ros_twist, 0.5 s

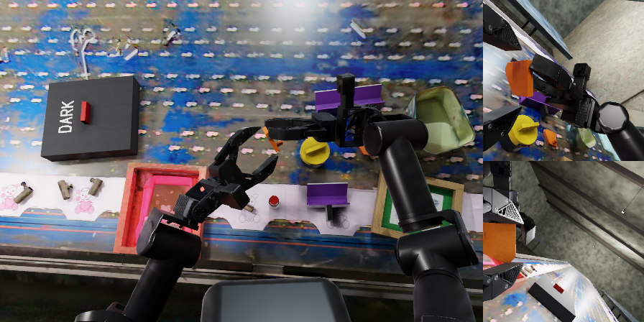R 473 7 219, -11 99 12, 61 16 -78, 59. L 446 11 204, 72 -65 -23, -63 -49 -61, 82. Camera 153 -3 1015, 28 9 -95, 4 -100 -8

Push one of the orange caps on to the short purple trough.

right_twist: {linear: {x: 0.000, y: -0.001, z: -0.001}, angular: {x: 0.00, y: 0.00, z: 0.00}}
right_gripper: {position: 0.019}
left_twist: {linear: {x: 0.001, y: 0.002, z: -0.003}, angular: {x: 0.01, y: 0.01, z: 0.00}}
left_gripper: {position: 0.032}
